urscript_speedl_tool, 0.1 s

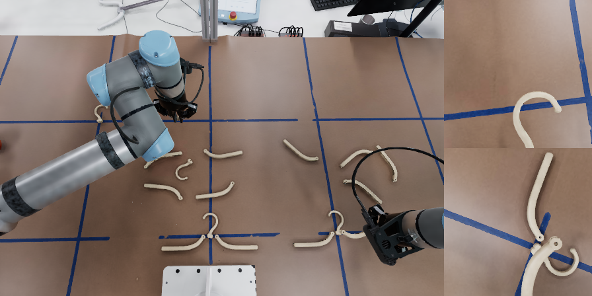R 431 706 23, 0 100 0, -38 0 93, 11. L -124 703 369, -1 100 0, 99 1 -11, 17. Camera 798, 2 93 36, 100 -2 0

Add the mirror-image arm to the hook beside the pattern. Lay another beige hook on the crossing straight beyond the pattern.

speedl(in_tool([-0.014, -0.023, 0.026, 0.01, -0.02, 0.17]), a=5) # right
rq_move(255) # right
speedl(in_tool([0.025, 0.046, 0.028, 0.00, 0.00, -0.12]), a=5) # left
rq_move(255) # left
